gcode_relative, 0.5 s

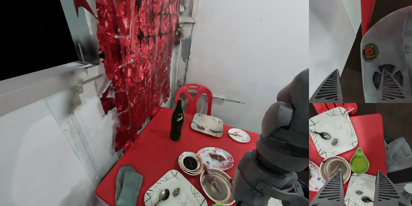R 196 -216 167, 0 0 -100, -83 56 0, 97. L 89 276 -303, 18 5 -98, -7 -100 -6, 119. Base. Camera 46 27 648, 84 0 -54, 0 -100 0

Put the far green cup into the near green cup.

M2
